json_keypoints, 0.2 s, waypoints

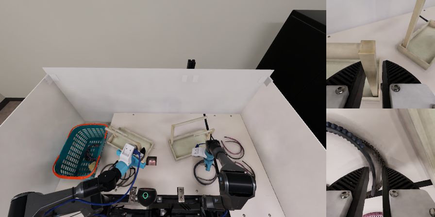R 230 -329 22, -2 -12 -99, 97 -25 1, 19. L 241 87 198, 77 -39 -51, -45 -89 0, 23. Camera -61 -38 923, 64 0 -77, 1 -100 1
{"right": {"points": [232.3, -314.4, 141.6, 211.2, -324.1, 22.3, 248.8, -333.8, 22.7]}, "left": {"points": [148.8, 133.9, 258.7, 231.5, 67.8, 198.2, 250.9, 106.5, 198.0]}}

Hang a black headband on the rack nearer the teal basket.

{"right": {"points": [228.4, -314.3, 137.2, 206.9, -325.9, 18.2, 243.6, -335.3, 18.5]}, "left": {"points": [149.6, 134.2, 258.7, 237.7, 78.9, 198.1, 246.7, 96.8, 198.1]}}
